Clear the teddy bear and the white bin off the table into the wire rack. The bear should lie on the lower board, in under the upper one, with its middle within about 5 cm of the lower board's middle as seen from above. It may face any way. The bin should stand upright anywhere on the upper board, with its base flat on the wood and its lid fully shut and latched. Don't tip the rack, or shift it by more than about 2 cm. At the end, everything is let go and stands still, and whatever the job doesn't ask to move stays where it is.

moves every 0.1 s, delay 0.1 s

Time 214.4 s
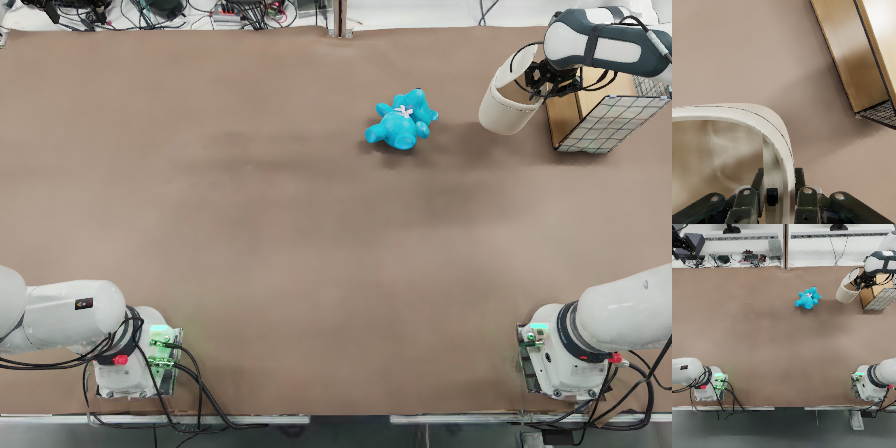C569 R627703419502600498592497460024e636594309

R507428503502496502490
R518450517501490502490
R527467529501485502490
R543482543500481502490
R555493554500478502490
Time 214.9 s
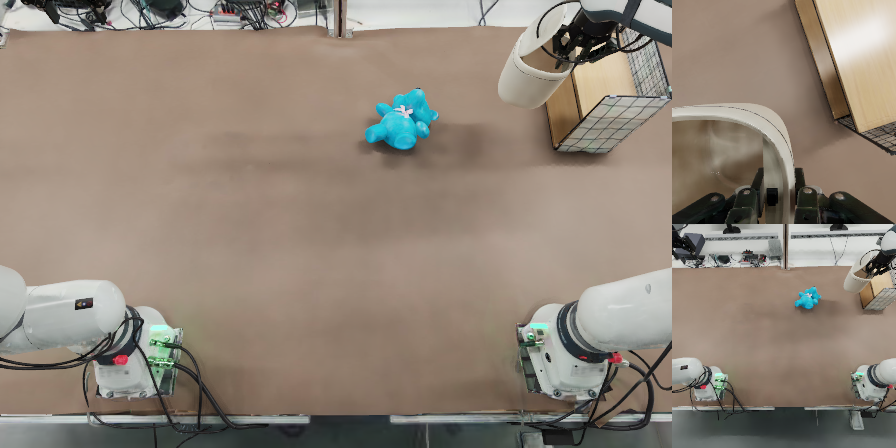C569 R634683424503600500595497470024e637593307

R568501557499478502490
R575504556499479503490
R581504546499483503490
R583503538500486504490
R582501527501490504490
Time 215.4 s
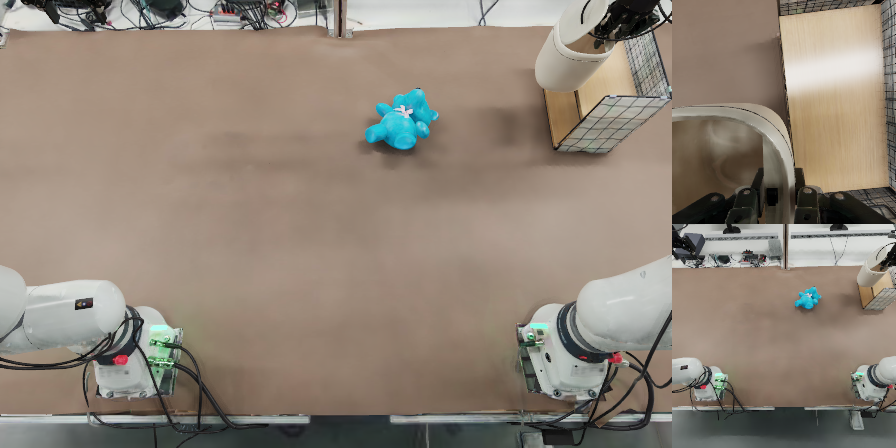C569 R665686440505600498600495492024e643601322

R579500518501492505490
R566501512502495505490
R554502509502496506490
R532508508502497506490
R516514507502497505490
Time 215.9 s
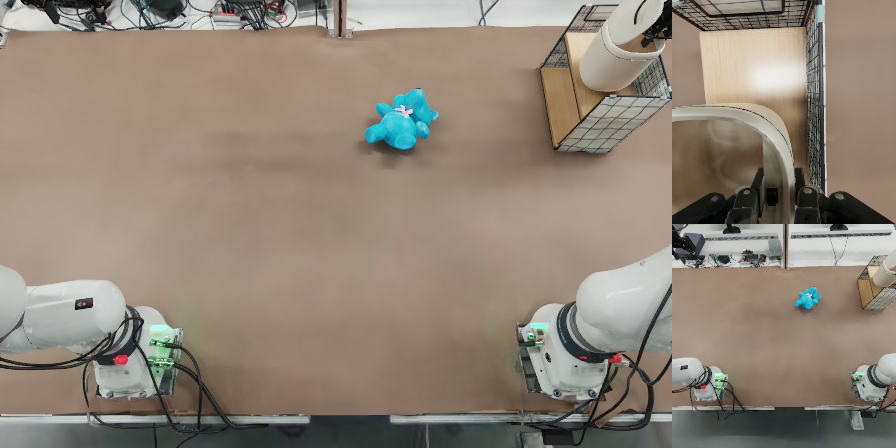C569 R693689443505600498600495496024e651608331

R503514507502497505490
R497512508503497505490
R495506509504497505490
R495504509504498505490
R495504509504498505490
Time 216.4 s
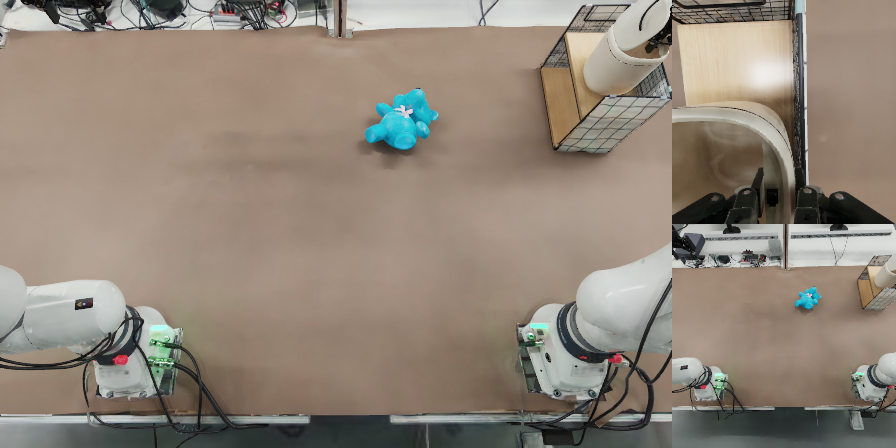C569 R695692443505600496600495497024e653610333

R495504509504498505490
R495504509504498505490
R495504509504498505490
R495504508504498504490
R495504506503499503490
R495504506503499502490
R495504506502499502490
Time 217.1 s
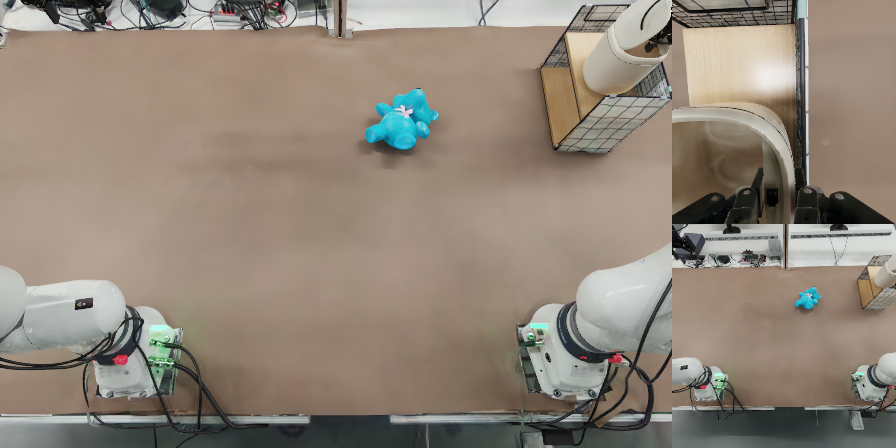C569 R695693443502600498600498498024e654610333

R495504505502499502518
R495504505502499502518
R495504505502499502518
R496503504502499502512
R497501502
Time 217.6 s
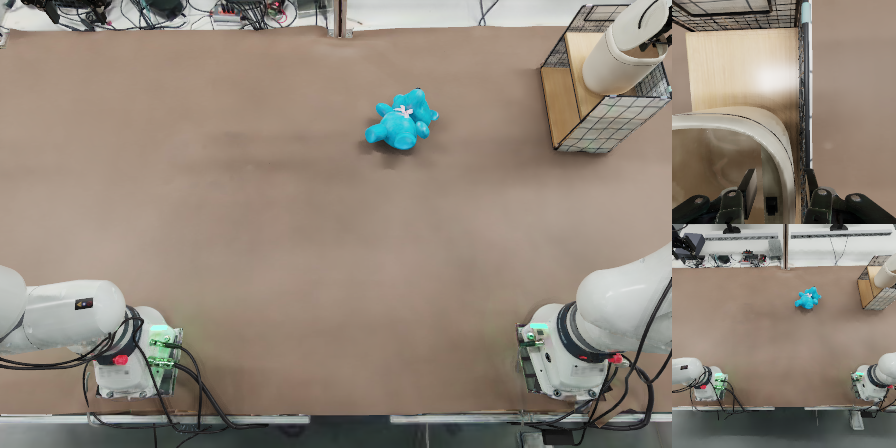C569 R694694445502600499600498498042e654611333

R498498501
R499497500
R499496500
R499496500
R499496500
R499496500
R499489499
R500482498
R501467496
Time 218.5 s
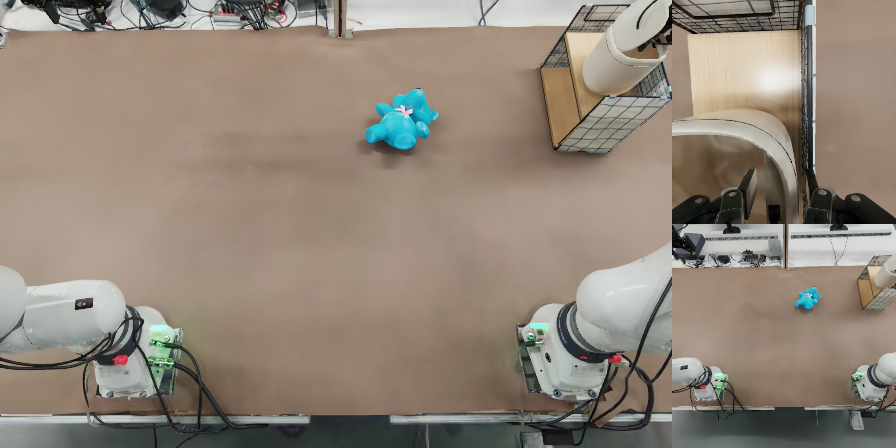C569 R694694445501600499600499498042e654611333

R501454493
R499446490
R498442490501500501500
R498434491502500500500
R497427491503500499500
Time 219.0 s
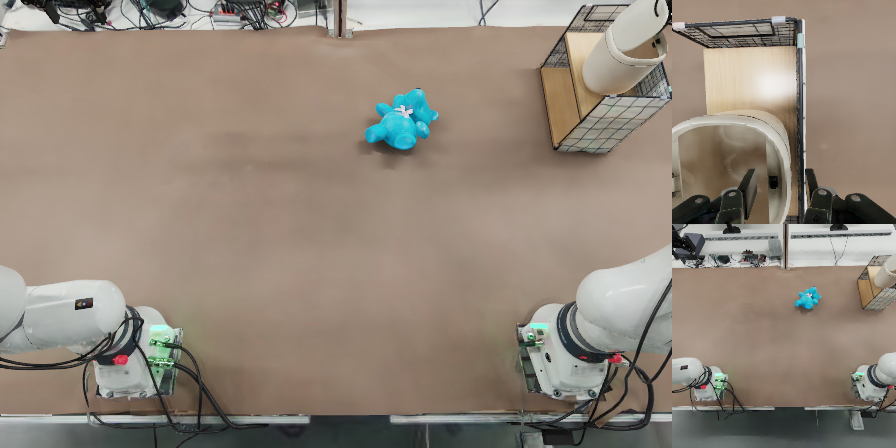C569 R695677446502600503600498498042e654609332

R489430491
R482437492
R464456493
R449473495497501501500
R437488495495502501500
